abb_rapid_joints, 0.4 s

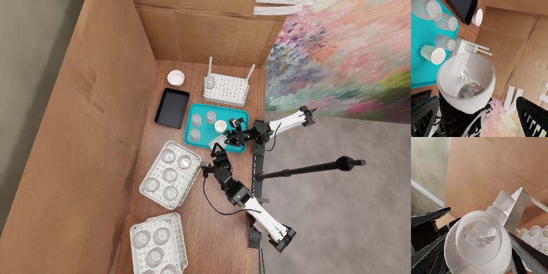R joints 26 28 14 28 3 59, 252 -138 335, 88 38 28, 42 -39 -82, 61. L joints -39 80 80 -27 32 -88, 270 -79 365, 25 -89 -39, 33 -30 89, 90. Camera 314 125 1310, 3 -27 -96, -99 -11 0
T_ROB_R: MoveAbsJ [25.6,27.9,13.7,28.2,2.6,59.0], vmax, fine, tool0;
T_ROB_R: g_MoveTo 61.3;
T_ROB_L: MoveAbsJ [-38.8,80.4,80.3,-27.3,31.8,-87.7], vmax, fine, tool0;
T_ROB_L: g_MoveTo 89.9;

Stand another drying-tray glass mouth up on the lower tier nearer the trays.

T_ROB_R: MoveAbsJ [25.5,27.9,13.7,28.2,2.5,58.9], vmax, fine, tool0;
T_ROB_R: g_MoveTo 41.4;
T_ROB_L: MoveAbsJ [-42.4,85.2,79.5,-22.4,28.5,-90.0], vmax, fine, tool0;
T_ROB_L: g_MoveTo 90.0;
